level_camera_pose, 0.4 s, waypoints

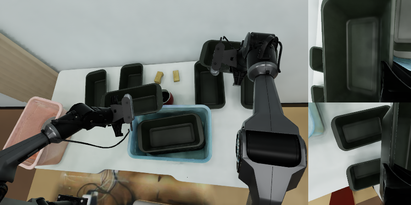R 122 633 358, -11 96 27, 28 -23 93, 7. L -271 648 225, 27 93 26, 9 25 -96, 7. Camera 880, -24 90 37, 97 26 0
R531658339489596527528477593007 L432662306527593526509525404007

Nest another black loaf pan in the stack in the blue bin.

R525647325493594533529470591000 L463660281530590532508531405000
